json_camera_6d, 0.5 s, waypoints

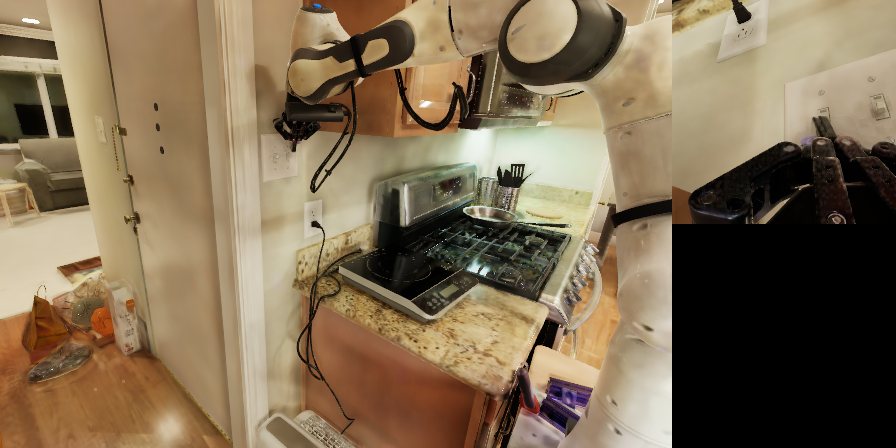R -118 -212 910, -23 63 74, -92 10 -37, 0. Camera 533, 3 -94 -33
{"arm": {"position": [-0.118, -0.212, 0.910], "rotation": [0.307, 0.772, -0.557, -0.923, 0.100, -0.371], "gripper": 0.000}}

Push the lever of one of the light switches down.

{"arm": {"position": [-0.121, -0.201, 0.922], "rotation": [0.325, 0.773, -0.544, -0.913, 0.107, -0.394], "gripper": 0.000}}
